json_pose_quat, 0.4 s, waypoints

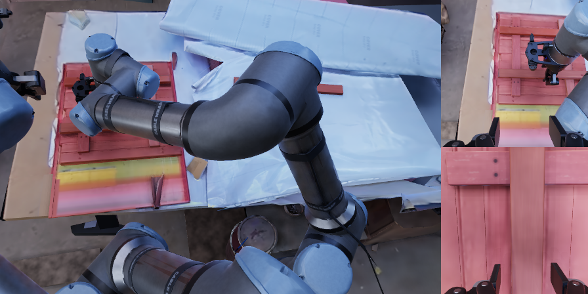R 566 197 69, 0 4 -100, 100 0 0, 56. L 374 312 428, 47 -2 -88, 2 -100 3, 55. Camera -73 47 908, 51 -17 -84, -17 -98 9
{"right": {"position": [0.566, 0.197, 0.069], "rotation": [0.014, -0.705, -0.708, -0.017], "gripper": 0.056}, "left": {"position": [0.374, 0.312, 0.428], "rotation": [0.012, 0.971, 0.012, 0.240], "gripper": 0.055}}

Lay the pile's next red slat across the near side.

{"right": {"position": [0.567, 0.197, 0.101], "rotation": [0.016, -0.706, -0.708, -0.018]}, "left": {"gripper": 0.056}}
